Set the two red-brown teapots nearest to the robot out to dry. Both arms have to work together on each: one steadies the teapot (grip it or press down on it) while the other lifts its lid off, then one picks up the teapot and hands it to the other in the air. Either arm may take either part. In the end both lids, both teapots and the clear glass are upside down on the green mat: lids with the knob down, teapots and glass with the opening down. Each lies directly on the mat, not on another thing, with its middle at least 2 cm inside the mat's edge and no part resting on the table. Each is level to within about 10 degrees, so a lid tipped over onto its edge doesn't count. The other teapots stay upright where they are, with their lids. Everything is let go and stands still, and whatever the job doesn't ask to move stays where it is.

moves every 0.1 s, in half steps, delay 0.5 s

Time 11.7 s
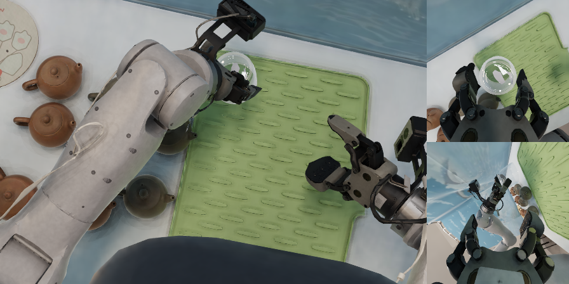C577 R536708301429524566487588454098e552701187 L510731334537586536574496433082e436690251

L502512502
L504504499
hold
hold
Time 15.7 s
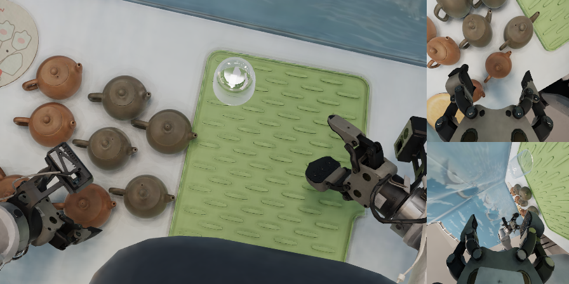C577 R536708301429524566487588454098e554701186 L445735280538587533565500424103e379662195

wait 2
L500508502
L503516504
L507530505
L509542507
L509552509
L511554508
L509542507
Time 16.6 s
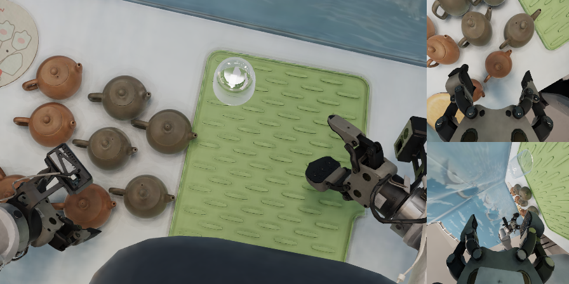C577 R536708301429524566487588454098e554701186 L445736279537587533565500424103e379662195

L507530503
L503516504
L502508502
hold
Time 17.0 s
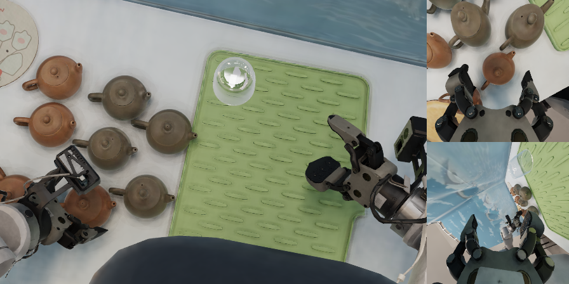C577 R536708301429524566487588454098e554701186 L446746281537587533565501424103e381666197

hold
hold
hold
hold
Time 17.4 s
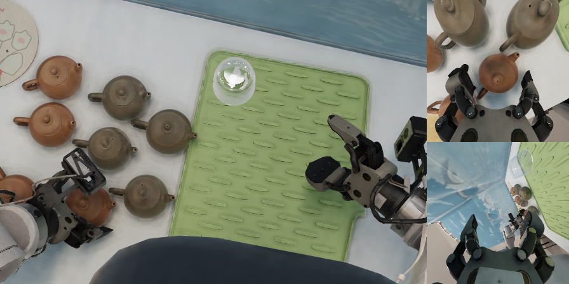C577 R536708301429524566487588454098e554701186 L447750281537587533566500425103e383669198

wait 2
L500500500500502500460
L500500500500502500460
L500500500500500500460
L498500500500500500460
L498496500500500500460
L496492501500500500460
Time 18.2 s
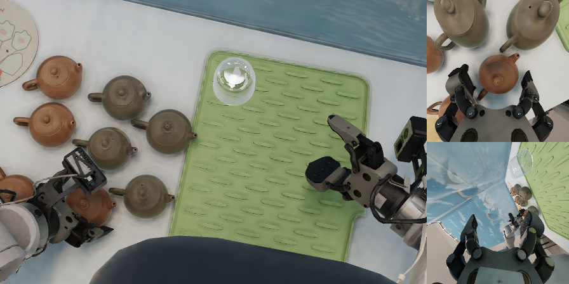C577 R536708301429524566487588454098e554701186 L447750281538587532565500424092e383669198

L496468499
L495446497
L496422501
L496412501
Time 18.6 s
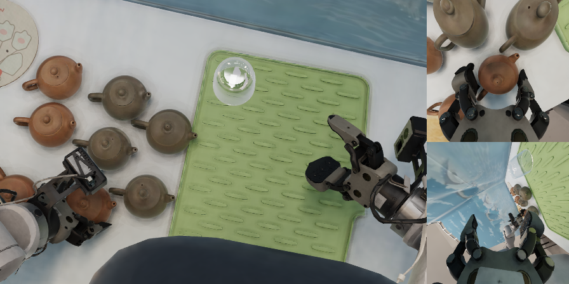C577 R536708301429524566487588454098e554701186 L447750281538587532565500424085e382668198

L498428502
L500452500
L498478498
L500490500
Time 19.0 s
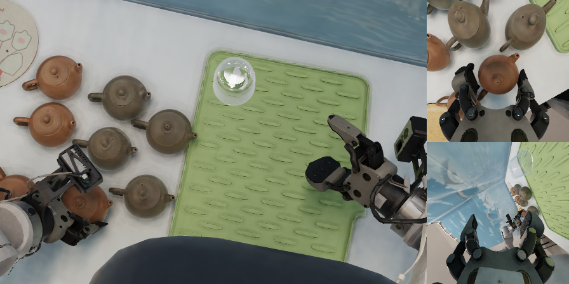C577 R536708301429524566487588454098e554701186 L446741281538587532565499424085e380665197

hold
hold
hold
hold
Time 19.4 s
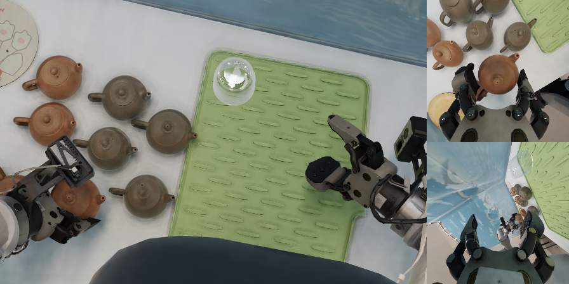C577 R536708301429524566487588454098e554701186 L446731281538587533565500424085e378662197

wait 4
R500502498503498495493 L508500501
R499506494509496491493 L516500502500504500490
R496512486518492481486 L539496506500510500490
R493516481524488472486 L554496508500512500490
R493520477531484465486 L575496516502518498490
R492522473537482460486 L587496518502520500490
R492526471536482458486 L596496521502522500490
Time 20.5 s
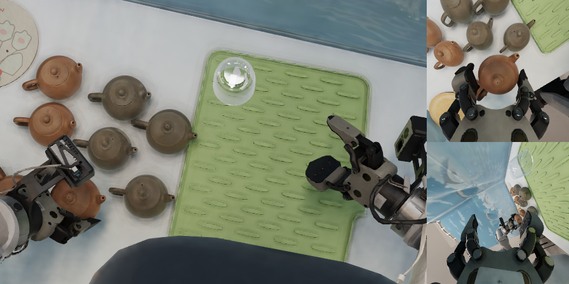C577 R536709301429524566490590457093e555701185 L448730281538587532565500424085e379663199

R492526471536482458486 L604496519502522498490
R492524473536482458486 L604498521502524498490
R492524473536482458486 L606500521500524498490
R492524471536480458486 L604500521500522498490
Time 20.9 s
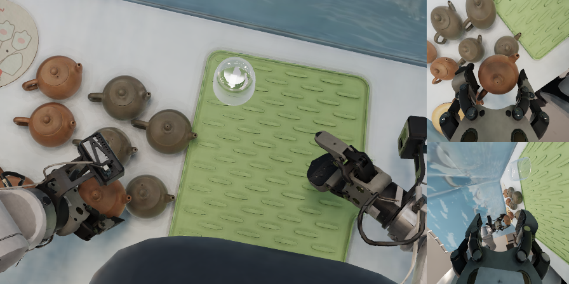C577 R535712297428525565516597479073e559700181 L461730283541587527556500417085e382670208

R492524471536480458486 L606500521502522498490
R492524473537482460486 L602510520502522500490
R492524471537482460486 L597518516502518500490
R492524471536482458491 L585532514500514500490e558514550
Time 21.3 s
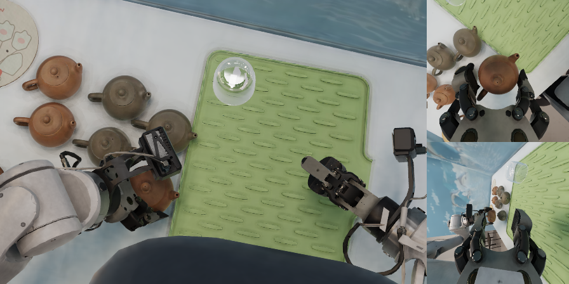C577 R534717292429529564545589510053e563698175 L480730286545587520541499409085e392682222

R492522471537482460500 L576542511500510498490e551508543
R490522471537482460500 L554552512
R490524473537482460500 L541556506
R488526475535484465500e518484473 L525550503
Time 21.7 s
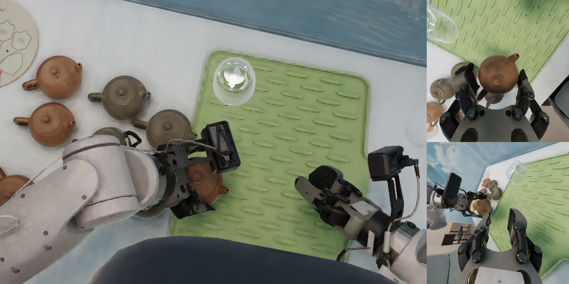C577 R533721287430533563566565539033e566696170 L500733289547587514528500404085e406689234

R491532477532484467500e537480475 L516542500
R490546475522486473500 L508530501
R493552483515490480500 L504520499
R495546491507496491500e543490504 L504510499
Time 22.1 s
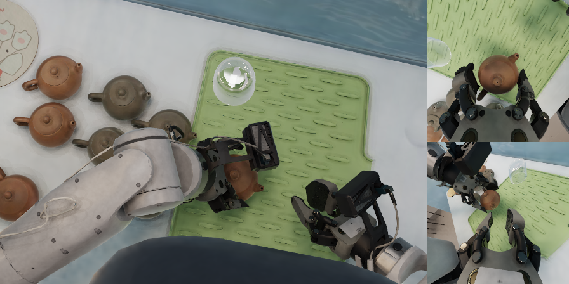C577 R532726282432536564573528562030e567694164 L511742291548587512525500403085e415691239

R497536496e548490509 L504506499
R499522494 L504502499
R500508498
hold
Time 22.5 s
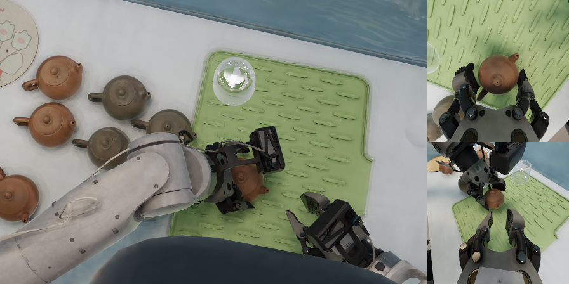C577 R530733279434537565571501571030e571691161 L513749292548587512524500403085e417692240

hold
hold
hold
hold
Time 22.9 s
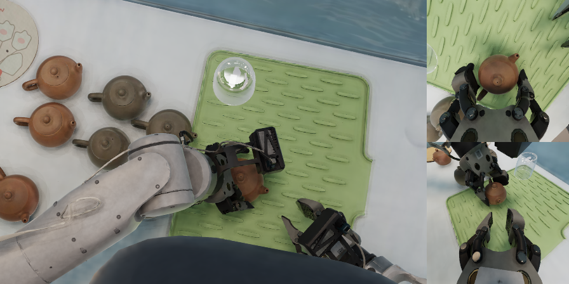C577 R530738278434537565571501571030e576690162 L513749292548587512524500403085e417692240

hold
L500500500500502500514
L500500500500502500514
L500496500500500500512
L498494498
L498480498500496500500
L498468500500492500500
L498460500500480500500
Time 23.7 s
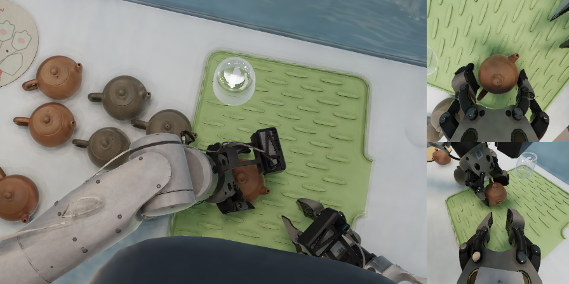C577 R530738278434537565571500571030e576690162 L513749292549587512523500403094e417692240

L498460500500470500500
L501466496498458500500
L501472496498450500500
L503478493498454498500
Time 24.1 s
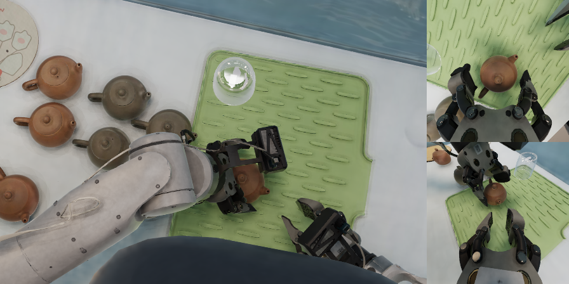C577 R530738278434537565571500571030e576690162 L513745292548587513526500403097e418692239

L503482492500458498500
L501490492498472498500
L503494490498484498500
L498498498500490500500
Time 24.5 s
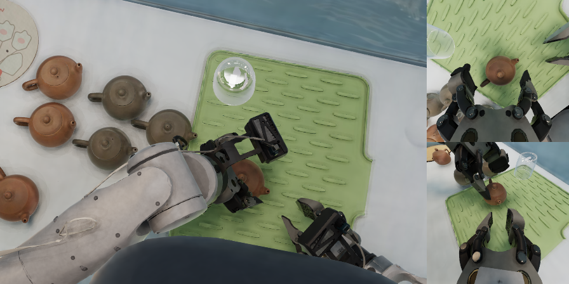C577 R530738278434537565571500571030e576690162 L513738293541587527553501415097e421694234

L501500496
L499502494
L497502494
L497502496
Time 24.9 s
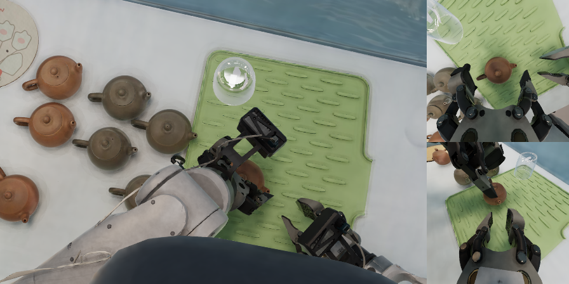C577 R530738278434537565571500571030e576690162 L513736293535587535571500429097e425696229

L497502496
L497502496
L497502496
L497502496
L497502496
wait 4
R500500502 L500502500498500500460
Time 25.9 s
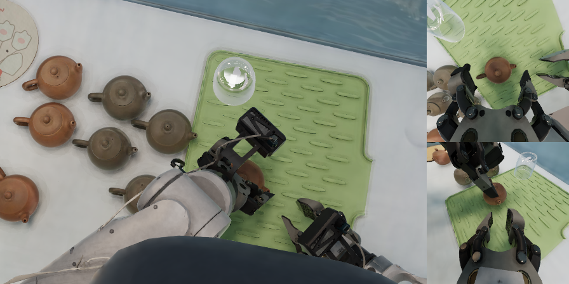C577 R530738278434537565571500571030e576690162 L513735292535586536572500430097e426696228

R498502502 L500502502498500500460
R493506507 L500502502500500500460
R488510514e515504520 L501500504500500500460
R479516523e512510529 L501504504500500500469
R471520526 L501508504500500500482
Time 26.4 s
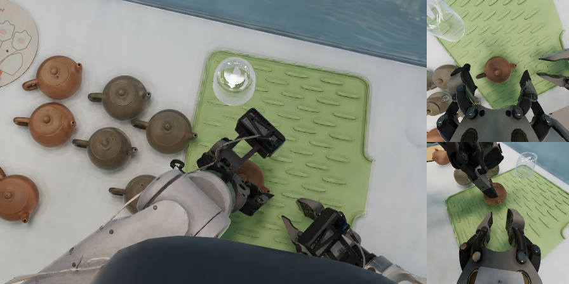C577 R530738279434537565571500571030e576690162 L513736292535587535572500430086e425696228

R470520529 L500510502500500500495
R472516530 L500512502e491498507
R479512523 L500512500e491498507
R482506517 L498510502
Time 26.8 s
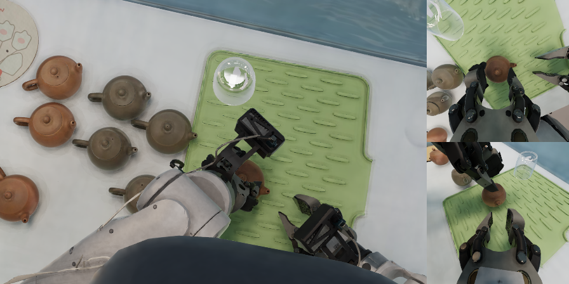C577 R528740281434537566571500571030e576691165 L513736292535587535572500430029e425696228

R489502510 L501506504
R493502505e505502509 L500506502
Re509500507
hold
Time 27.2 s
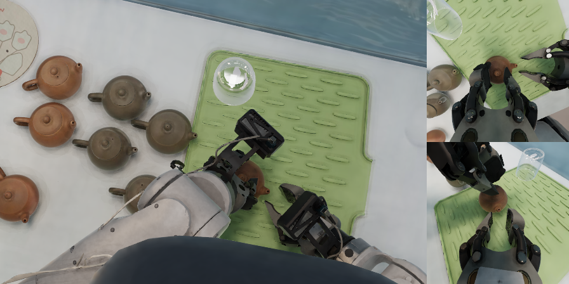C577 R523744286434537565570500571030e575694170 L513738292535587535572499430024e425696229

hold
hold
hold
hold
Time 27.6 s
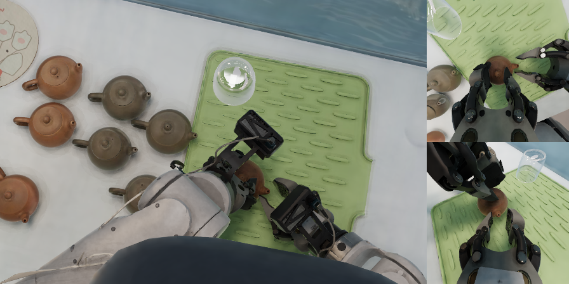C577 R521744288434537565571500571030e574695172 L513739292535587535572500430024e424696229

hold
R500500500500500500471 L500500502502500500475
R500498500500500500471 L500500502502500500475
R502500500500500500484 L500500500500500500486
R502500500500500500488 L500500500500500500490
R500500500500500500488 L498500500500500500490
R500500500500500500488 L498500500500500500490
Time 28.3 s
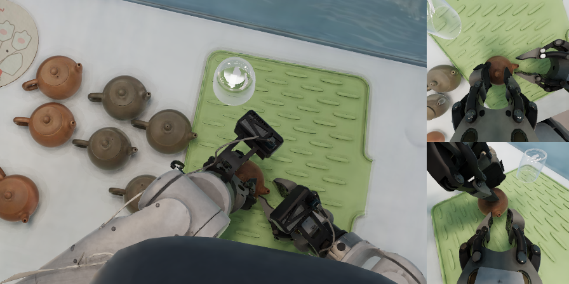C577 R521744287434537565570500571017e575695172 L513739293535587535572500430014e424696229

L500498500
L500494500
L498480500
L500468500
L500466502
L501470504
L501480504e496498515
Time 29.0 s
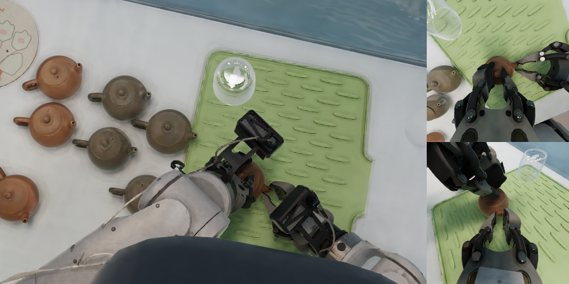C577 R521744287434537565570500571014e575695172 L513739292535587535572500430011e424695229

L503490504e496498513
hold
hold
hold
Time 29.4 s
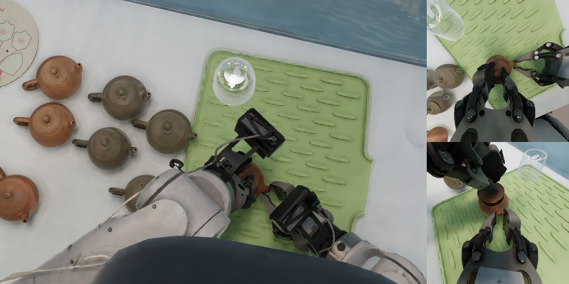C577 R521744287434537565570500571014e575695172 L513734292535587535571500430011e424695230

hold
R502498500500500500540 L499486504
R502496498500498500540 L497472507
R509484491498500502540 L494454515497498492490
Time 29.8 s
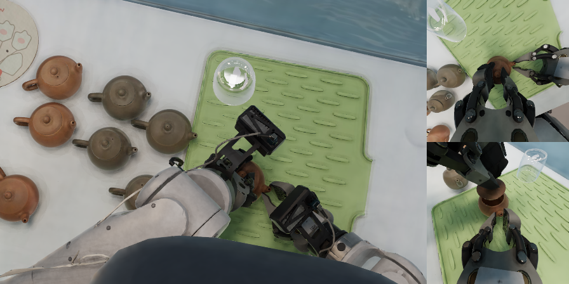C577 R521744287434537565570500571014e575695172 L513733293535587536572500430011e424695232

R518472483497500505536 L493444519494498485490
R518462487490500516523 L492448527490494471490
R520456495483502525511 L494458529484490460490e469496492
R510456517477506538500 L492478527479486452490e466496475
R501460532472508546500e511508535 L492488527476486449490
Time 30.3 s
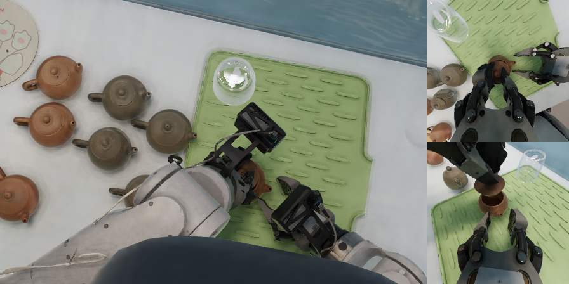C577 R522743287434537565571501571054e575694172 L513728293536587534572497430011e423695232

R496464543471508549500e515510548 L490498526474486447490
R496468541470504547500 L490498528474486447490
R494468543471506549500 L492498527474486447490
R492466546471506549500 L494498527474486445490
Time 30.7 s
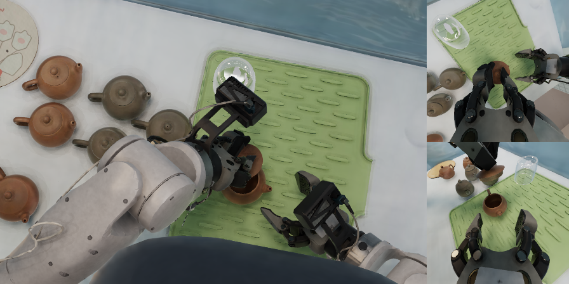C577 R525734286429532563570523568076e577694172 L513719298558577528570470435011e420694231

R492466544471506549500 L494498527474486445490
R492464544471506549500 L494498527472486447490
R492464542469506551500 L496496527472486445490
R490464542469506551500 L496496527474486445490
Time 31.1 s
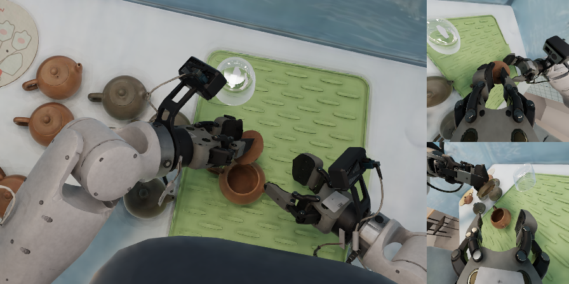C577 R525727295423518561558561555076e578696179 L513716303582553521555435448011e420695224

R491470538474506544500 L495498525477488451490
R491472534477506540500 L497496523478488457490
R494480525484504529500 L500498516484492470490
R496486517490502518500 L501500510491496481490
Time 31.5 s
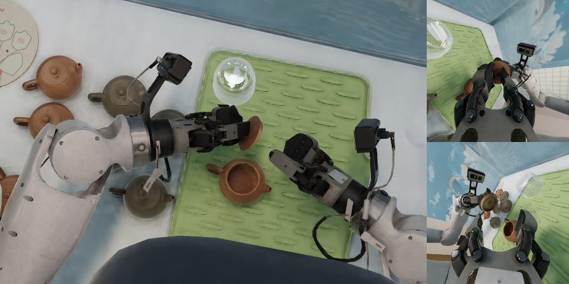C577 R523719303422504563532588535076e575698187 L512714308595520522527410466011e425696221

R499494508495500509500 L499498506497498490490
hold
hold
hold
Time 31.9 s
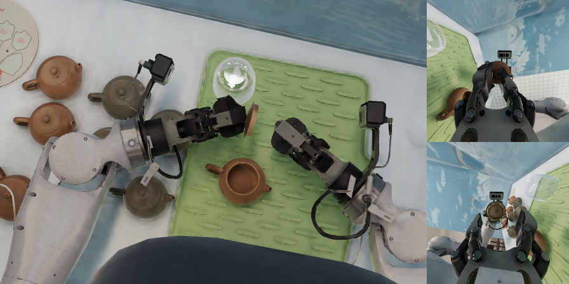C577 R522714310425493566507598518076e571699191 L512713312596495528500402482011e431697221

hold
hold
hold
R492500501
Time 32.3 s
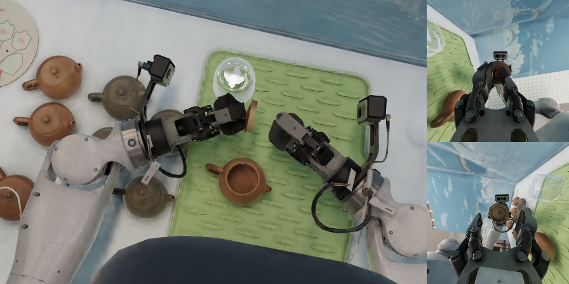C577 R522713311426492566504599516076e570700193 L511713313595491529496402483011e432697221

R488500502
R474500504
R467500507
R459498508
R459498508
R466500505
R474500504
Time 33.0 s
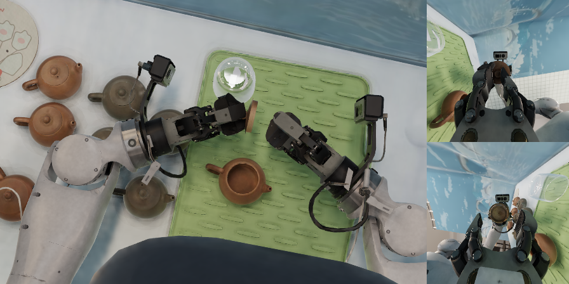C577 R520713311426492566504599516076e569700193 L511713313595491529496402483011e432697221

R486500504
R490500503
R496502501
hold
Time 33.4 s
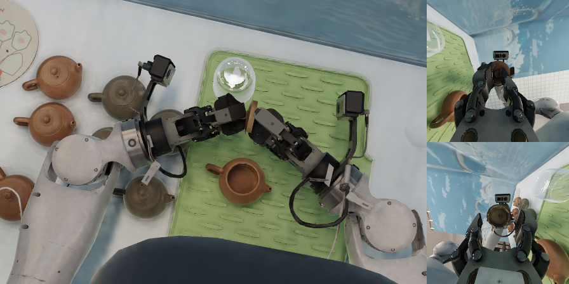C577 R513713313426492566503599517076e566700194 L511713313595491529496402483011e432697221

hold
hold
R500502500500502500494
R500502500500500500494
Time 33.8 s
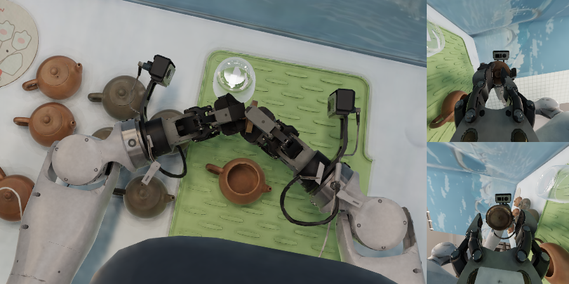C577 R511713313426491566503599517076e565701195 L511713313595491529496402483011e432697221

R498500498500500500487
R498500500500500500487
R500500500500500500487
R500502500500500500487
R500502500500500500487
R500502500500500500494
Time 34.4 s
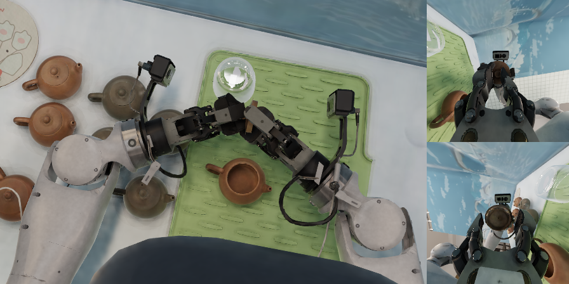C577 R511713313426492567504599516068e565701195 L511713313595491529496402483011e432697221

R500502500500500500494 L502500500500500500514
R500502500500500500494 L502500500500500500514
R500502500500500500504 L500500500500500500511
hold
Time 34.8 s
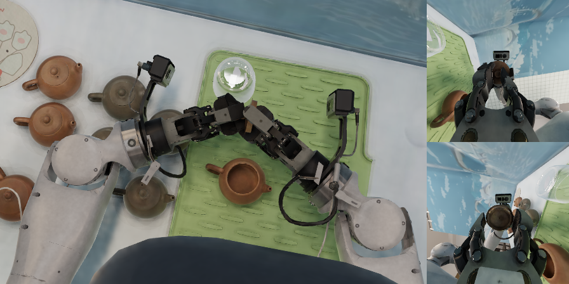C577 R510713313426491567503599517061e564701195 L511713313595491529496401483011e432697221

R506500497500500498500 L490500501
R514500496 L482500503
R527506492496500486500 L472504504505504507500
R537514491494500475500 L470508500510506513500
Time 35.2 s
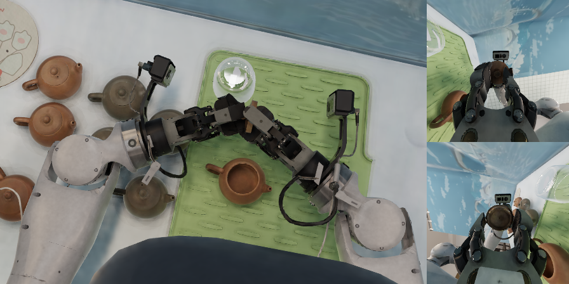C577 R511713313426491567503599517061e565701195 L511713313595491529496401483023e432697221

R547518487494500460500 L473508498517510522500
R551524487491498451500 L480512491522514527500
R552524484490498445500 L490512485527520533500
R550526485492498443500 L497514480529522536500
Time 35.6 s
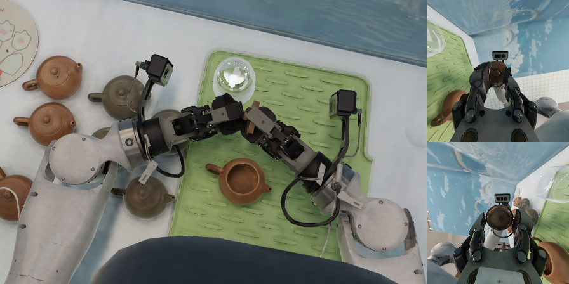C577 R513714313426495567507599515061e567700194 L509713313596492528497402483023e431697222

R548524485492496443500 L501512480532522538500
R548524485490496443500 L501514478532522538500
R549522487492498443500 L501514478532522538500
R546522485492496443500e537482517 L501512478532522538500
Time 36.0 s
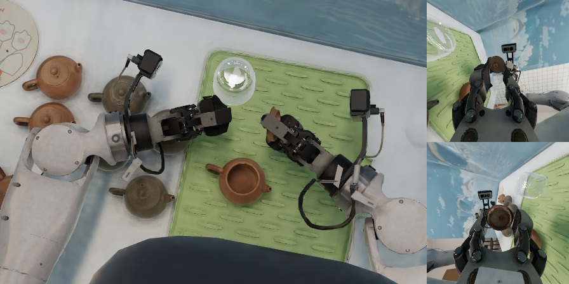C577 R522720310429525566539592508061e576698191 L505716311598506518512406468023e425696224

R546522485490496443500 L501512478531522536500
R547520487490498443500 L501512480531522536500
R545520488492496443500 L501514478532522538500
R545522488490496443500 L501512478532522538500
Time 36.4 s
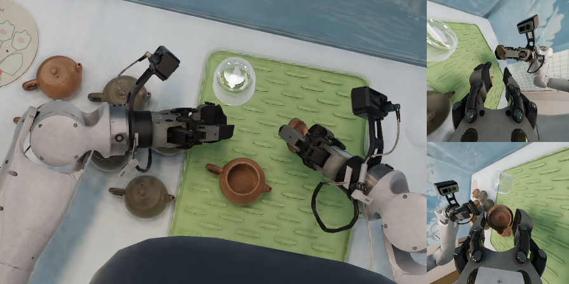C577 R533727307445556562573569502061e586694192 L506719306595530507529421445023e420695228

R539530492491496449500 L501512478532524538500
R532534497494496456500 L501512480532522538500
R523548503494498473500 L503512479531522536500
R513554506496498484500 L503512477531522536500e481484537
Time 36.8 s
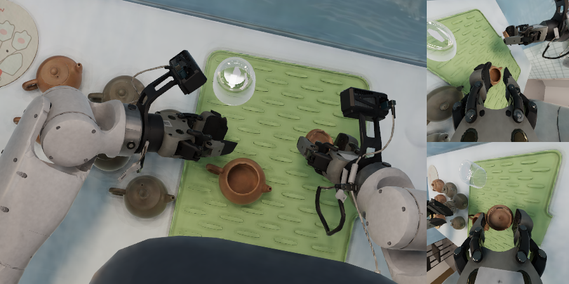C577 R543733304473579555594533498061e592690198 L506722301584553502536445425023e416693231

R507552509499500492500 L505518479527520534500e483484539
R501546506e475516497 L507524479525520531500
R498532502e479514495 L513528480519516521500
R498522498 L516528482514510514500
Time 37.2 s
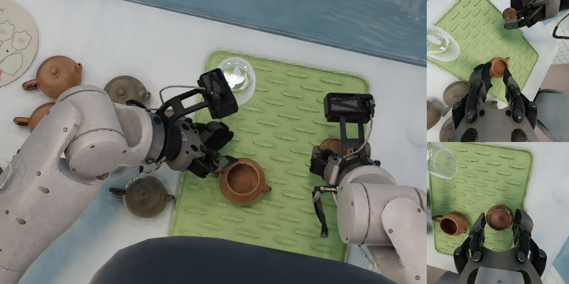C577 R550740303498586550600503499061e594688204 L507725297567574504534473410023e414692235

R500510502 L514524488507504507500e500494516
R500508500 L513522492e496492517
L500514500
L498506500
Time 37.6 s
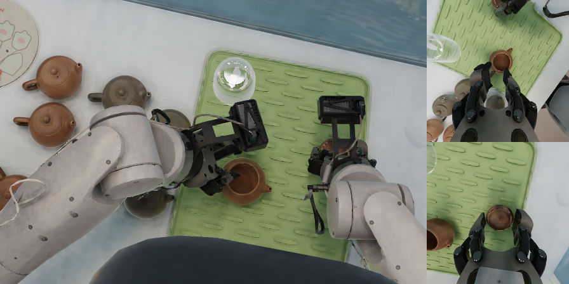C577 R551749304501587550600500499061e592689206 L508730293551585510526496403023e413690240

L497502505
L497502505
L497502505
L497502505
